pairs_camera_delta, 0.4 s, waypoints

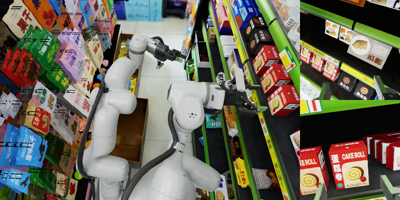R 414 -8 654, 100 7 -1, -6 85 -52, 88. L 199 -242 1051, 86 44 -26, 45 -43 78, 72. Camera 615, 1 -52 -85

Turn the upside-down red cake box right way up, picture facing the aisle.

R: position x=-14 y=-1 z=-1 rotation rx=-0.1 ry=-0.6 rz=+0.4 grip=-1 | L: position x=-1 y=+0 z=+0 rotation rx=+0.6 ry=+0.3 rz=+0.0 grip=-1
